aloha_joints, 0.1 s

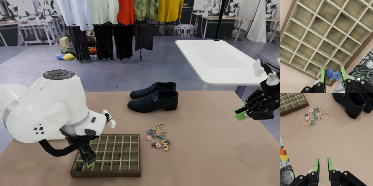R joints -11 -58 -1 -166 37 113 -91, 310 -339 207, 22 53 -82, 92 -38 0, 22. L joints -33 -35 -10 -166 -6 134 13, 235 195 59, -1 0 -100, -74 -67 1, 36. Camera -95 4 577, 82 0 -57, 0 -100 0
[-0.573, -0.605, -0.180, -2.905, -0.107, 2.334, 0.230, 0.41, -0.188, -1.004, -0.022, -2.899, 0.652, 1.972, -1.581, 0.26]

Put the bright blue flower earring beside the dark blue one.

[-0.555, -0.575, -0.204, -2.922, -0.124, 2.382, 0.148, 0.00, -0.188, -1.004, -0.022, -2.899, 0.652, 1.972, -1.581, 0.25]
